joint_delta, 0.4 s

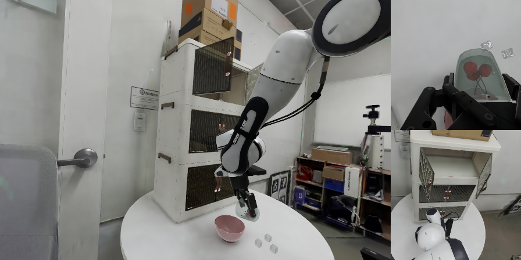R joints 37 44 -31 -115 7 141 -62, 538 -4 105, -16 -31 -94, -93 38 3, 75. Camera 148 564 442, 82 -57 -2, -57 -82 7

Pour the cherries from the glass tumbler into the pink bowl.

R609629443637409306640460
